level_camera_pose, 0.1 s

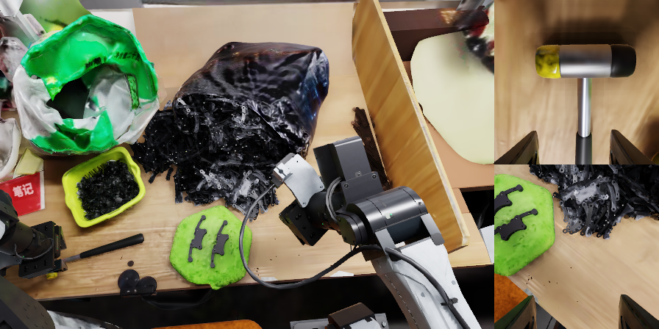R 78 553 211, -35 86 36, 72 1 70, 55. L -434 720 159, 3 100 -2, -30 3 95, 48. Camera 774, -2 88 48, 100 2 0
R520638303465586536572501570055 L391680290503600498470503595048

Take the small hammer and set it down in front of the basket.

R520638303465586536572500570055 L390668292500600500470500595048
